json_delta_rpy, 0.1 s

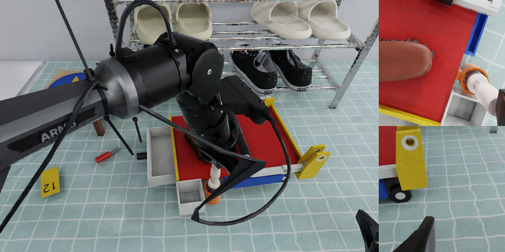R 170 -301 129, 93 -2 -38, -3 -100 -2, 100. L 265 -10 177, 8 -24 -97, -93 -37 2, 0. Camera 6 48 538, 69 0 -72, -1 -100 -1

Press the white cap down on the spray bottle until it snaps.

{"left": {"position": {"x": 0.1, "y": 0.1, "z": -4.8}}}
